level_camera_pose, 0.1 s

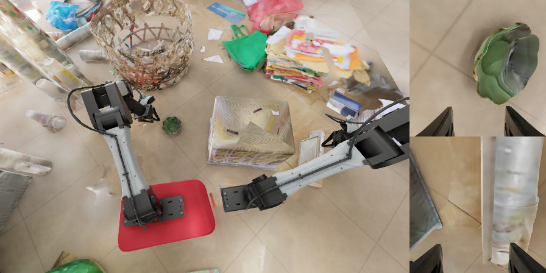R 550 665 227, -24 97 7, 92 25 -31, 54. L -263 760 408, 47 88 -6, 88 -48 -7, 42. Camera 850, 0 92 38, 100 -1 0
R637666307476597507592525469054 L434690352547588494588452493042

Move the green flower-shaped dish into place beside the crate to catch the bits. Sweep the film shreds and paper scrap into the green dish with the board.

R639666306477597508592524470054 L434690353549587496587451493042
